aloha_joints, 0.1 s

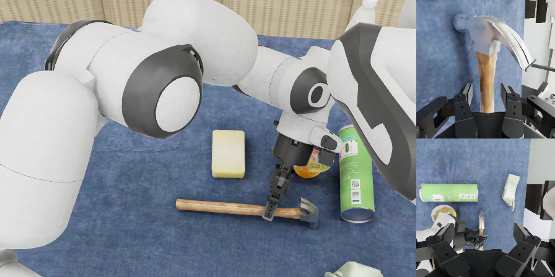R joints 0 -40 0 -153 -1 112 44, 327 -256 312, -3 -1 -100, -100 -1 3, 85. L joints -21 47 -21 -95 -2 97 16, 336 -104 42, -68 23 -70, -69 11 71, 42. Camera -166 -40 1008, 56 7 -83, 13 -99 0
[-0.373, 0.822, -0.361, -1.660, -0.027, 1.693, 0.279, 0.49, -0.006, -0.694, 0.000, -2.678, -0.014, 1.955, 0.771, 1.00]

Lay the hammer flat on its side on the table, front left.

[-0.379, 0.808, -0.354, -1.683, -0.012, 1.706, 0.269, 0.02, -0.006, -0.694, 0.000, -2.678, -0.014, 1.955, 0.771, 1.00]
